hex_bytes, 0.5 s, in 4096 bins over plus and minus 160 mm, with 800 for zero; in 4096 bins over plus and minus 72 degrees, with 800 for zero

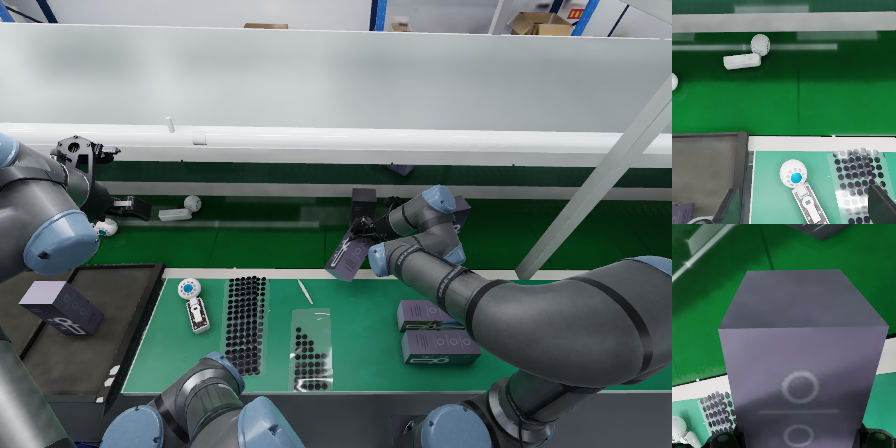R 88 769 600, -58 80 16, 76 60 -26, 64. L -433 507 463, -3 87 49, 100 2 4, 87. Camera 932, 2 75 67, 100 -2 0

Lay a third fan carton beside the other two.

91CE365A371582FC67BD0800800800800800800017
